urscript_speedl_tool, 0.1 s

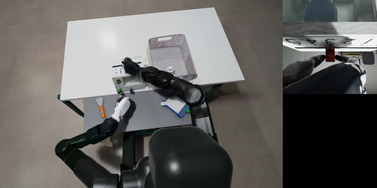R -89 803 561, -13 57 81, -99 0 -16, 18, tips -15 84 172, -17 129 181, -23 96 122, -42 99 120, -60 102 115. L -139 908 378, -32 45 83, 90 -14 42, 33, tips -4 96 169, -6 147 179, 4 105 117, 24 109 118, 42 111 116. Camera 1043, -2 91 40, 100 2 0

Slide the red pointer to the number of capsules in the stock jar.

speedl(in_tool([-0.001, -0.005, 0.001, 0.02, 0.00, -0.02]), a=5) # right
rq_move(142) # right
set_thumb([0.000, 0.000, 0.000]) # right
set_index([0.000, 0.000, 0.000]) # right
set_middle([0.000, 0.000, 0.000]) # right
set_ring([0.000, 0.000, 0.000]) # right
set_little([0.000, 0.000, 0.000]) # right
speedl(in_tool([0.000, 0.000, 0.000, 0.00, 0.00, 0.00]), a=5) # left
rq_move(147) # left
set_thumb([0.000, 0.000, 0.000]) # left
set_index([0.000, 0.000, 0.000]) # left
set_middle([0.000, 0.000, 0.000]) # left
set_ring([0.000, 0.000, 0.000]) # left
set_little([0.000, 0.000, 0.000]) # left
